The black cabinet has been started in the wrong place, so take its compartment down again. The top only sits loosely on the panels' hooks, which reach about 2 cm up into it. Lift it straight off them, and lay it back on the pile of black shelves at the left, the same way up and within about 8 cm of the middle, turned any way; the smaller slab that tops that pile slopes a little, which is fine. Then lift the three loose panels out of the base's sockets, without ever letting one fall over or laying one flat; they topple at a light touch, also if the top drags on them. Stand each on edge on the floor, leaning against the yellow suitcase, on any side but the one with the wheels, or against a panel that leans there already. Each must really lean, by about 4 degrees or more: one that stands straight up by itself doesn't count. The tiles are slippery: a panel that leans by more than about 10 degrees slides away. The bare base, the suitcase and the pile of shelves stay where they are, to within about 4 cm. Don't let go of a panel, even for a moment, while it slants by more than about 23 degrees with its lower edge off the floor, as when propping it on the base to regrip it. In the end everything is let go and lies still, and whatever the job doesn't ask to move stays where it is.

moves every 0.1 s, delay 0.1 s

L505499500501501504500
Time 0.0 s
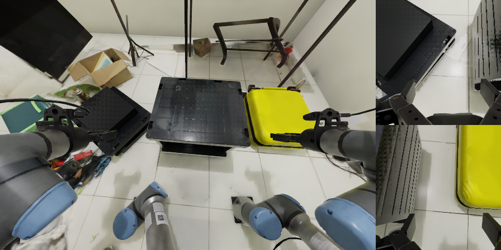C565 R607613288501590544600498501087 L412604288497586551600502501087

L510498501501503508500
L514497501502504511500
L515497501502505511500
L515497501503505511500
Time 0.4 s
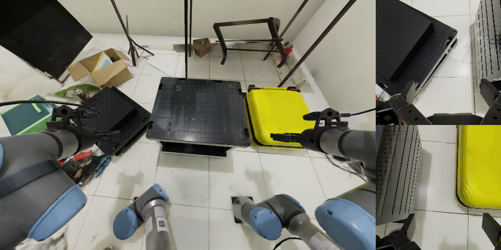C565 R607613288501590544600498501087 L417603288490584553599514497087

L512497501503504509500
L511496500503504509500
L513496500504504510500
L516495500504505511500
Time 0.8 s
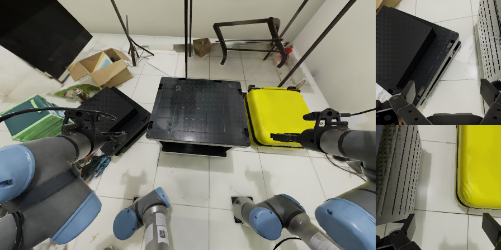C565 R607613288501590544600498501087 L421602289483581557596527492087

L512497500504504508500
L511496499504504508500
L512496499504505509500
L516495499505506511500
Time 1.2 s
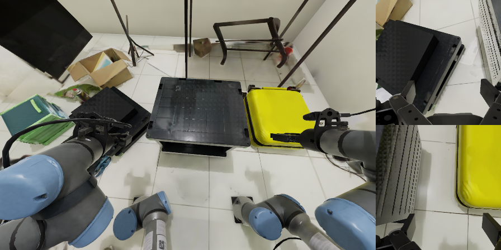C565 R607613288501590544600498501087 L426601288477575562592538488087

L512496500504504508500
L512496499505504508500
L513495499505504508500
L516496498506506509500
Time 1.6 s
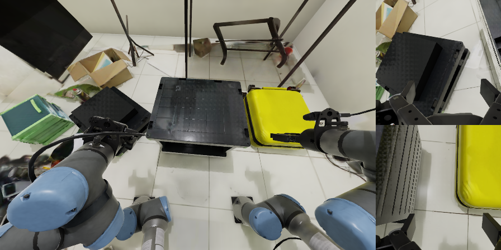C565 R607613288501590544600498501087 L431599288472568568586549486087

L513496498505505508500
L513496497505505508500
L514496497505505508500
L516496497505505508500
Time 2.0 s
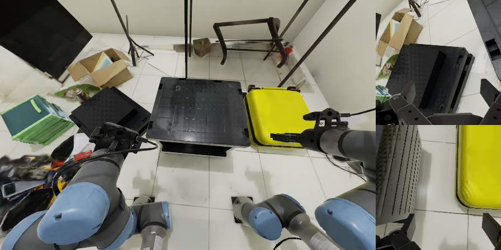C565 R607613288501590544600498501087 L436597287470561574579559484087

L514496497505505508500
L514496497505505508500
L514497496505505508500
L515498495505505507500
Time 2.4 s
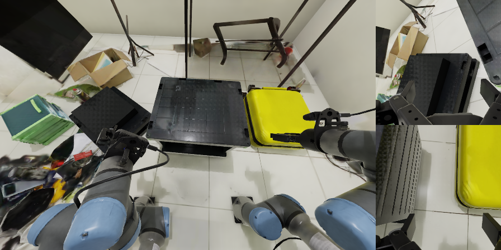C565 R607613288501590544600498501087 L441596286469553579572567483087

L515498495505505508500
L510499497504504505500
L511499497504504505500
L511499496504504505500
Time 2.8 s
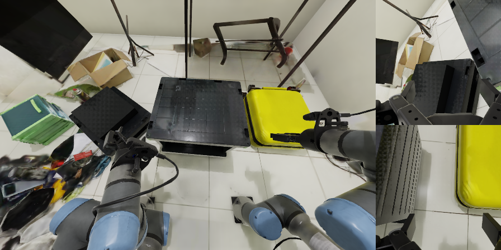C565 R607613288501590544600498501087 L445595285470546584566573483087

L516499494505505507500
L515499494504505507500
L512500495503504505500
L511500495503504505500
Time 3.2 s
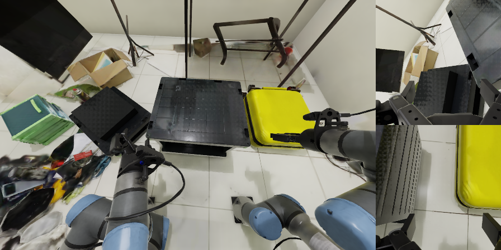C565 R607613288501590544600498501087 L451595283472539588558580484087

L513501495504504505500
L515501494505505507500
L515501493504504507500
L512501494503504505500
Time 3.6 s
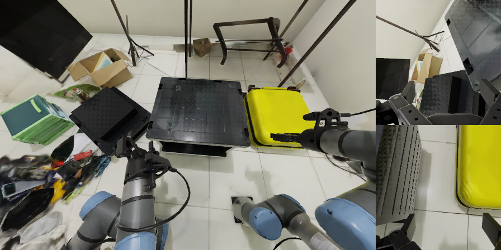C565 R607613288501590544600498501087 L456595281474532591551585485087

L512502495503504504500
L512503495503504505500
L515503493504504506500
L515503493503504506500
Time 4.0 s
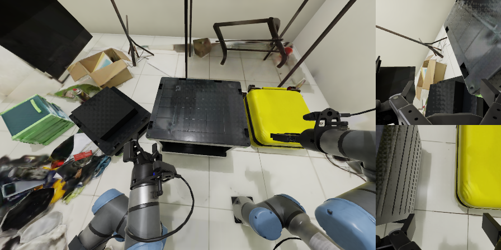C565 R607613288501590544600498501087 L460596279477527594545588486087

L512503494503504504500
L511503495502503504500
L512504494503504505500
L514505494503504506500
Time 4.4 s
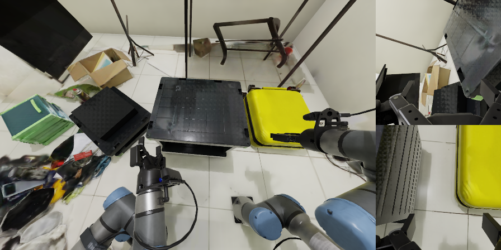C565 R607613288501590544600498501087 L465597276480522595539591487087

L514505493503504505500
L512504495502503504500
L512504495502503504500
L513505495502504504500
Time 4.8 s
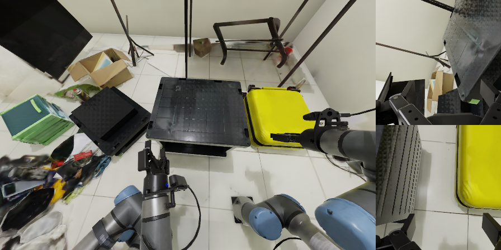C565 R607613288501590544600498501087 L470598274483518597533594489087

L514506494502504505500
L514506494502504505500
L512506495502503504500
L513506496502503503500
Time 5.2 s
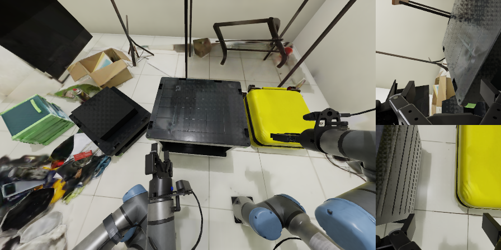C565 R607613288501590544600498501087 L475600272487514598527596490087

L513506496502503504500
L515507496502504504500
L514507495502504504500
L514507495502504504500
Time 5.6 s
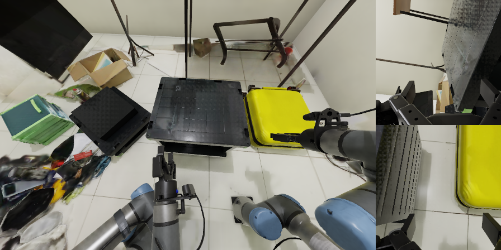C565 R607613288501590544600498501087 L480603271491511599523597491087

L514507496502503504500
L514508496501503504500
L514508497501503504500
L514507496502504504500
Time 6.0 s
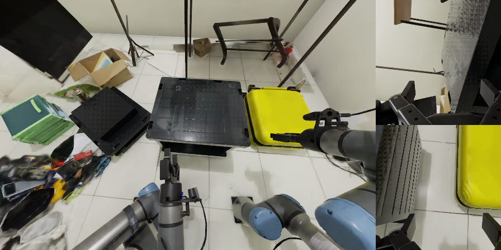C565 R607613288501590544600498501087 L485605269494509599517598492087

L514508497502504504500
L510506497501503502500
L510506498501502502500
L511507498501502502500
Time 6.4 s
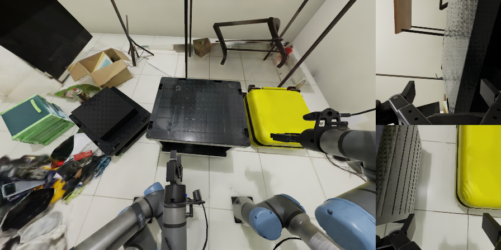C565 R607613288501590544600498501087 L489607268498507600514599494087

L515509498502503504500
L514508497502503503500
L515507497502504503500
L513507498501503502500
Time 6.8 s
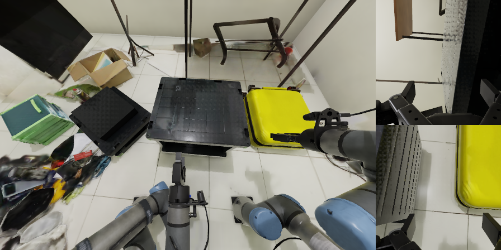C565 R607613288501590544600498501087 L494611267501505600509599495087

L513507498501503503500
L512507498501502502500
L512507498501503502500
L511507499501502502500
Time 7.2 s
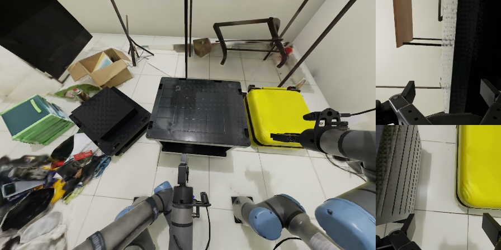C565 R607613288501590544600498501087 L499614267505503600506600496087

L510506499501502502500
L509506499501502502500
L507504499
L507504499501502501500
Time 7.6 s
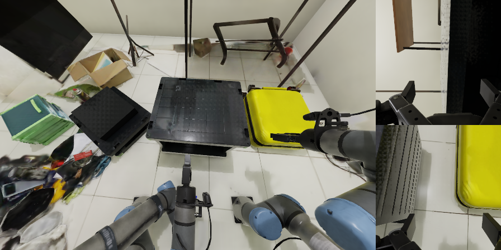C565 R607613288501590544600498501087 L502616266507503600504600497087

L506504499
L506504499501502501500
L504502500
L504502500
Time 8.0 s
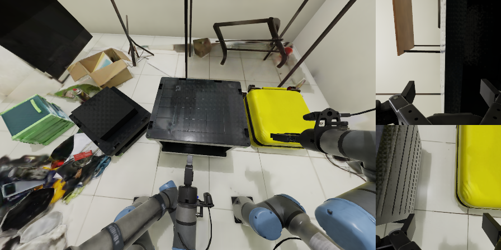C565 R607613288501590544600498501087 L504617266509502600503600498087

L503502500
L504503500501500501500
L504502500
L504502500
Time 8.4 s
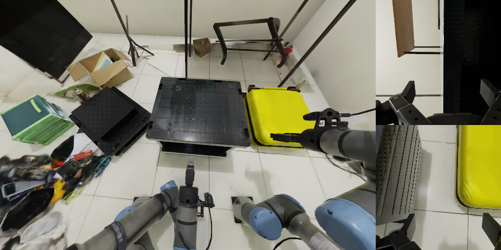C565 R607613288501590544600498501087 L505618266509501600502600499087

L503502499500501500500
L502502499
L502502500
L502501500500501501500
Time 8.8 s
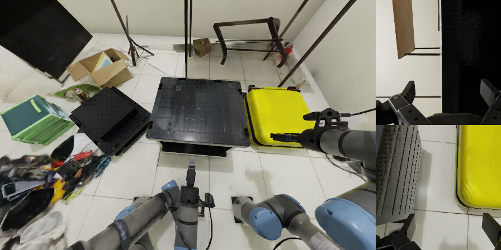C565 R607613288501590544600498501087 L506619266510501599502600499087

L503501500
L503501500
L502502500
L502501500
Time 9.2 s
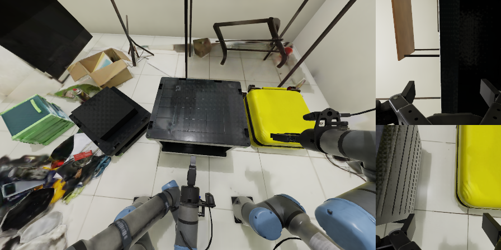C565 R607613288501590544600498501087 L507619266511501599501600499087

L502501500501501500500
L503501500
L503502500
L502502500
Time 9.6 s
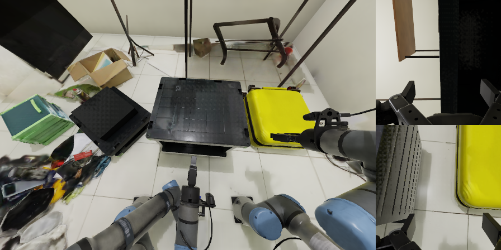C565 R607613288501590544600498501087 L508620266512500599501600500087

hold
hold
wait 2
L504500515
L511502549
